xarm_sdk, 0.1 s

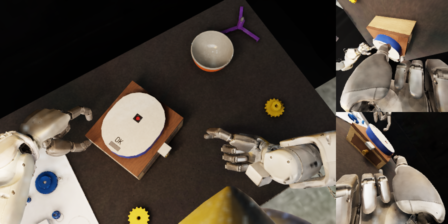R 339 -160 109, 67 74 0, -1 0 100, 59, tips -49 -60 198, -48 -131 202, -22 -78 99, -2 -81 93, 16 -87 81. L 504 106 132, -23 -45 -87, 90 -44 -1, 51, tips -48 67 193, -48 132 199, -20 79 100, 0 81 94, 18 85 83. Camera 222 31 955, 26 -15 -95, -50 -86 0
right.set_servo_cartesian([338.9, -159.7, 109.4, 89.9, 0.5, 138.2])
right.set_gripper_position(525)
right.move_thumb(-49.2, -60.3, 197.8)
right.move_index(-48.4, -131.1, 201.6)
right.move_middle(-21.7, -77.8, 99.3)
right.move_ring(-1.6, -80.8, 93.0)
right.move_little(16.3, -87.3, 81.0)
left.set_servo_cartesian([503.5, 106.3, 132.1, -179.6, 30.0, 63.9])
left.set_gripper_position(443)
left.move_thumb(-47.8, 67.1, 192.8)
left.move_index(-47.8, 132.2, 199.2)
left.move_middle(-19.6, 78.6, 100.1)
left.move_ring(-0.1, 80.8, 93.8)
left.move_little(18.2, 85.1, 82.8)

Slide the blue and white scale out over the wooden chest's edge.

right.set_servo_cartesian([334.6, -140.6, 98.9, 89.9, 0.1, 138.3])
right.set_gripper_position(541)
right.move_thumb(-49.0, -60.9, 197.7)
left.set_servo_cartesian([503.6, 106.3, 132.2, -179.6, 30.0, 63.8])
left.set_gripper_position(434)
left.move_index(-47.9, 132.4, 199.2)
